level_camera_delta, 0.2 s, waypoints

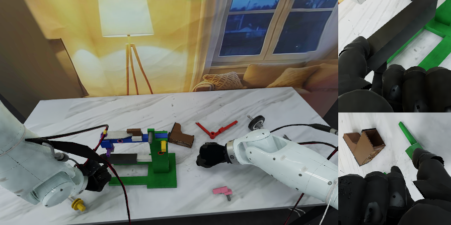R 142 644 405, 1 97 25, 98 4 -19, 29, tips 13 -125 204, 25 -151 201, -1 -111 118, 8 -116 107, 22 -114 97. L -246 607 374, 16 9 98, 27 95 -13, 21, tips -6 138 197, -3 162 190, -10 125 107, -2 127 93, 8 125 80. Camera 704, -1 70 72, 100 2 0

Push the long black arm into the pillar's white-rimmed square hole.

R500500500500500500499t500500500i500500500 L525501499500501500479t499500500i500500500
